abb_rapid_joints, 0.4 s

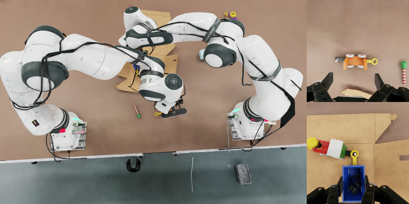R joints 49 55 8 -68 8 115 -118, 364 98 52, -27 2 -96, 17 98 -3, 47. L joints -56 25 -32 -117 20 137 71, 44 -66 109, 0 0 -100, -14 99 0, 89. Camera -255 16 1139, 31 0 -95, -6 -100 -1
T_ROB_R: MoveAbsJ [49.4,54.7,8.4,-68.4,7.7,114.8,-117.9], vmax, fine, tool0;
T_ROB_R: g_MoveTo 46.6;
T_ROB_L: MoveAbsJ [-56.1,25.4,-32.1,-117.0,19.7,136.8,71.2], vmax, fine, tool0;
T_ROB_L: g_MoveTo 89.0;

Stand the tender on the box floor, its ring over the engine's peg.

T_ROB_R: MoveAbsJ [49.4,54.7,8.4,-68.8,7.7,116.2,-118.2], vmax, fine, tool0;
T_ROB_R: g_MoveTo 7.1;
